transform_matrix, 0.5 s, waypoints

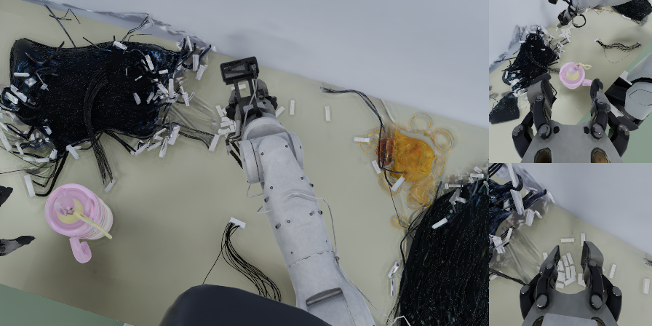R 576 120 38, 63 39 -67, 51 -86 -1, 40. L 197 384 279, 59 -58 -56, -70 -71 0, 69. Camera 189 5 1282, 19 6 -98, 29 -96 0
right matrix: 0.582 0.513 0.631 0.576 0.337 -0.859 0.387 0.120 0.740 -0.013 -0.672 0.038; gripper: 0.040
left matrix: 0.400 -0.701 0.590 0.197 -0.396 -0.713 -0.578 0.384 0.826 -0.002 -0.563 0.279; gripper: 0.069

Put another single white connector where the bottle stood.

right matrix: 0.843 0.336 0.421 0.576 0.299 -0.942 0.153 -0.059 0.448 -0.003 -0.894 0.041; gripper: 0.019
left matrix: 0.401 -0.700 0.591 0.197 -0.396 -0.714 -0.577 0.384 0.826 -0.002 -0.564 0.279; gripper: 0.070
